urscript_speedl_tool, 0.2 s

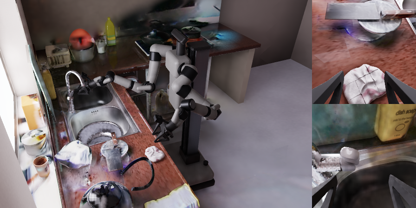R -545 1029 1675, -90 40 -15, -17 -2 98, 71. L -4 988 1126, -77 62 -13, -19 -3 98, 56. Base. Camera 1126, 0 56 83, 100 0 0

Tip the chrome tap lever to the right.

speedl(in_tool([0.037, -0.009, 0.040, 0.02, 0.06, -0.01]), a=5) # right
rq_move(52) # right
speedl(in_tool([0.000, 0.000, 0.000, 0.00, 0.00, 0.00]), a=5) # left
rq_move(96) # left
set_base([0.000, 0.000, 0.00])
